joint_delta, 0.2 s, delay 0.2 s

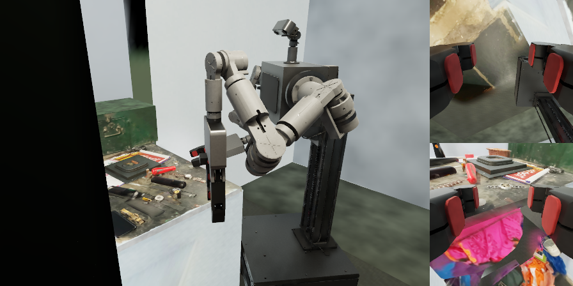R joints -77 66 137 101 -66 -119 -64, 429 -256 28, 95 4 -30, 6 -100 5, 106. L joints -148 -62 126 -112 -73 133 -65, 377 431 150, -1 -1 -100, -2 -100 1, 106. Camera 459 1214 656, -10 -93 -34, -99 10 0

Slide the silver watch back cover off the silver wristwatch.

R513484492524498505492499
